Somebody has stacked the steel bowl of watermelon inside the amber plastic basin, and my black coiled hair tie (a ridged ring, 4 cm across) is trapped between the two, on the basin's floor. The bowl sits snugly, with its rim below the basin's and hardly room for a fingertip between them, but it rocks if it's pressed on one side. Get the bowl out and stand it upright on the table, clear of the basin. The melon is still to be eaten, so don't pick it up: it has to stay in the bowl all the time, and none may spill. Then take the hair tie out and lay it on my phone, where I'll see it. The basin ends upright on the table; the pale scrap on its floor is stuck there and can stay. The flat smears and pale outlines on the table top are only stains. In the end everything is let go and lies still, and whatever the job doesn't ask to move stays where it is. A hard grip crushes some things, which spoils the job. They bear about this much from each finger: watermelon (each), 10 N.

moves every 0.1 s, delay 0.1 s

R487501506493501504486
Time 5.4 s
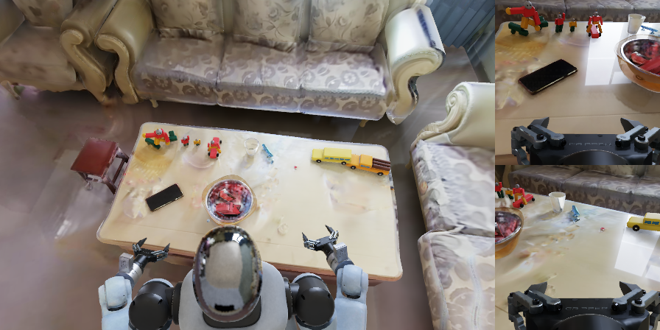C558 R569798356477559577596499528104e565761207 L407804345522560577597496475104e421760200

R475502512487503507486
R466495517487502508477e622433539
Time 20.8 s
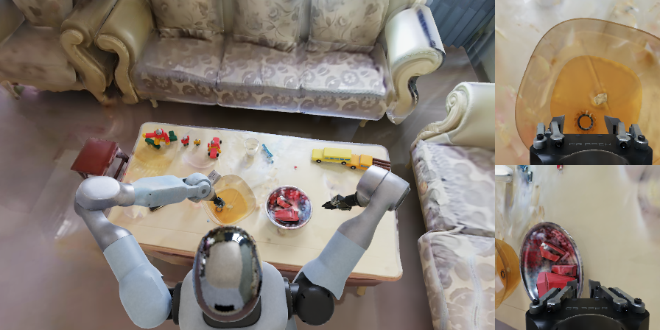C558 R584807380440579512576561478017e590670334 L468818391520596520573499432060e385695339

L497507502
L498506503
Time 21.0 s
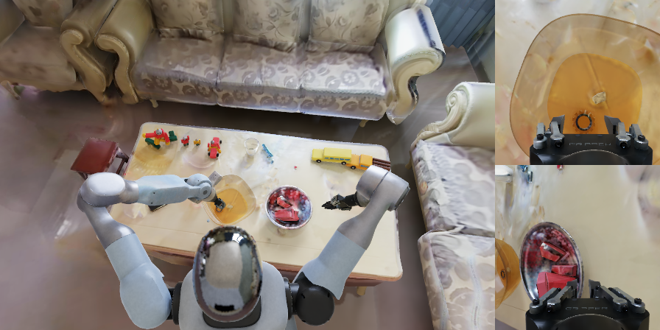C558 R584807380440579512576561478017e589670334 L468820391519596520572499431060e388693341

L500507501499500500500e515487507
L500507501e520482509
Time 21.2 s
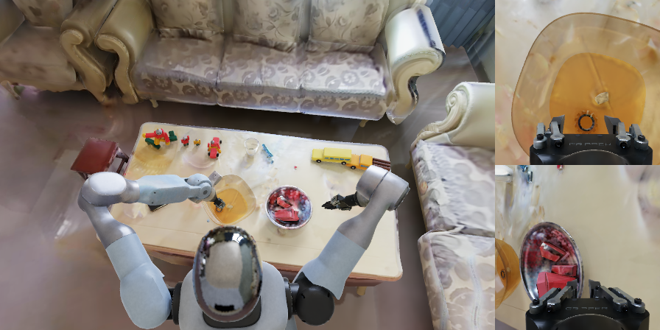C558 R584807380440579512576561478017e589670335 L468821391520596519573499431060e390692341

L496505503500501502500
Re496501503 L497503502
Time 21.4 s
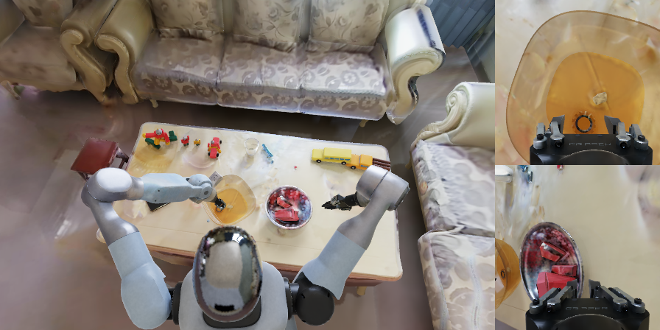C558 R584807380440579512576561478017e589670335 L468822391519596519572499431060e393689343

Re496501503
hold
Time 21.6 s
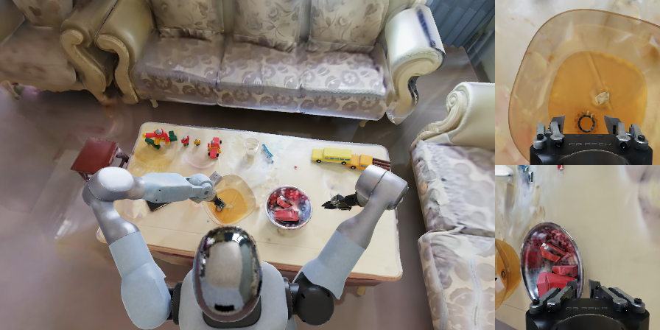C558 R584807380440579512576561478017e589670335 L467823392519596519572499431060e394689343

hold
hold
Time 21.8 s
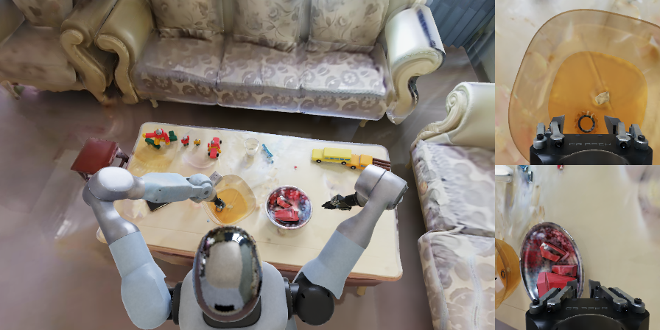C558 R584807380440579512576561478017e588670335 L467823392519596519572499431060e394689343

L499503499
L499505497
L499506497e511491504
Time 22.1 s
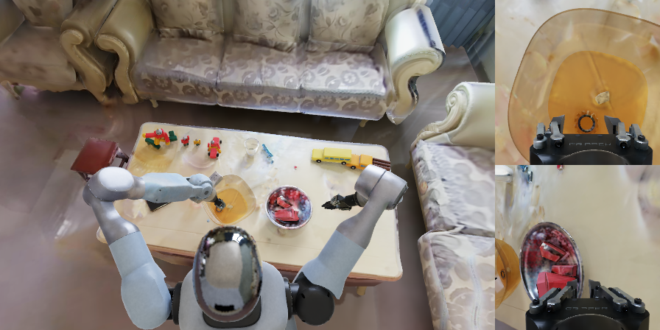C558 R584807380440579512576561478017e588670335 L467823392519597518572499431060e395689343

L500506497e514488505
L498505497
